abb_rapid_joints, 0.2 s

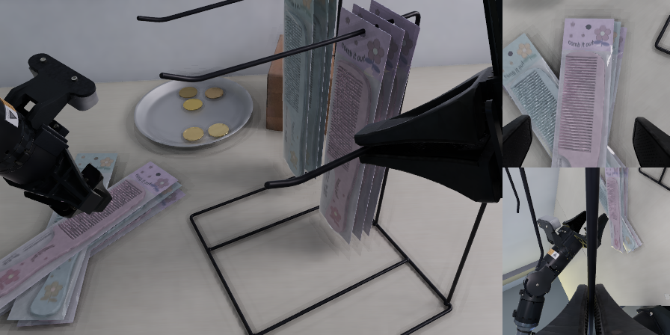R joints 7 51 -38 60 48 29, 197 -105 283, 43 78 -46, -43 -27 -86, 4. L joints -20 94 -51 -3 26 23, 348 179 103, 42 -16 -89, -60 -78 -15, 73. Camera 5 -34 450, 72 3 -69, 0 -100 -4
T_ROB_R: MoveAbsJ [7.1,50.6,-38.0,60.5,48.0,28.7], vmax, fine, tool0;
T_ROB_R: g_MoveTo 4.2;
T_ROB_L: MoveAbsJ [-20.1,93.7,-51.5,-3.3,26.4,23.5], vmax, fine, tool0;
T_ROB_L: g_MoveTo 73.5;

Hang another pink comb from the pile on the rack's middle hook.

T_ROB_R: g_MoveTo 0.0;
T_ROB_L: MoveAbsJ [-18.2,97.7,-56.1,-5.4,33.9,25.9], vmax, fine, tool0;
T_ROB_L: g_MoveTo 74.2;
